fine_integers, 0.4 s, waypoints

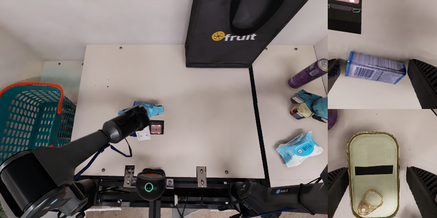R 318 -574 181, 23 -24 -94, -68 -73 2, 78. L 312 89 165, 36 8 -93, -14 99 2, 93. Camera 118 -10 844, 28 2 -96, 1 -100 -1
31800,-57435,18059,27613,-10858,4563,7750,31235,8912,16538,-1941,27559,714,9341

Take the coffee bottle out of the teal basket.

31471,-52485,24528,28562,-9032,3778,7774,30401,11828,23310,-5013,27647,397,9369
